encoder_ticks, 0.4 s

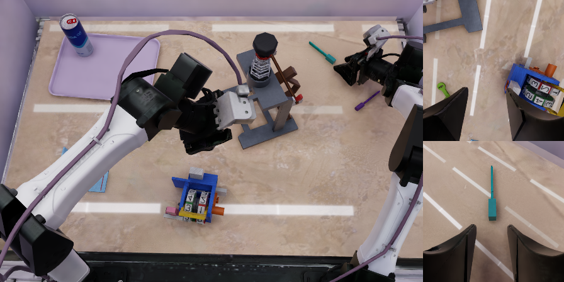R joints -17 140 97 11 -55 -27, 593 -354 35, 71 63 -31, 66 -75 0, 40. L joints -40 102 99 -58 20 36, 299 15 197, 14 -55 -83, -98 -19 -5, 48. Camera 1 -10 907, 37 3 -93, 2 -100 -2
1858,3637,3153,2171,1425,1739,40,1590,3207,3178,1386,2274,2462,48

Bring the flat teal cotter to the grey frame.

1858,3646,3161,2174,1425,1743,39,1505,3303,3294,1147,2129,2573,46
